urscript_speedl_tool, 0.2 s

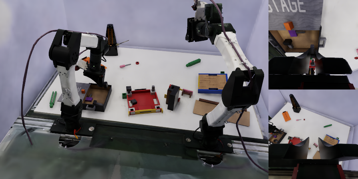R 260 517 1016, -27 37 89, 96 -1 29, 34. L -179 798 1023, -17 98 3, 15 0 99, 13. Camera 863, 0 63 77, 100 0 0

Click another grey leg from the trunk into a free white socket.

speedl(in_tool([0.000, 0.000, 0.000, 0.00, 0.00, 0.00]), a=5) # right
rq_move(158) # right
speedl(in_tool([-0.015, 0.168, -0.090, -0.04, -0.01, -0.03]), a=5) # left
rq_move(255) # left
